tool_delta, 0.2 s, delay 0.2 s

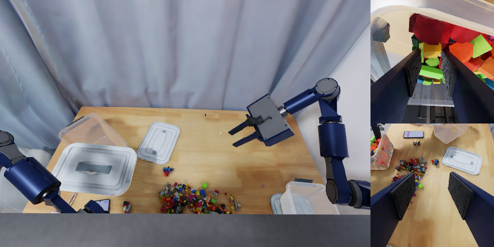R 188 536 360, -70 70 -10, -14 0 99, 45. L -154 721 -11, 15 93 -35, 92 0 39, 26. Base. Camera 824, 1 78 62, 100 -1 0

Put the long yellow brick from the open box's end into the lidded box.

R500500500500500500501 L500501501500500500499 B500500500
